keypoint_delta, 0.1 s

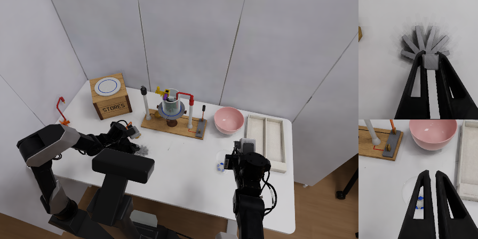R 202 686 374, 7 42 90, 100 0 -8, 6. L -190 905 503, 54 76 36, 56 0 -83, 12. Camera 965, 0 81 59, 100 0 0

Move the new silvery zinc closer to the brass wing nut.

R500500500505500500496500501 L500504500491501509505501489
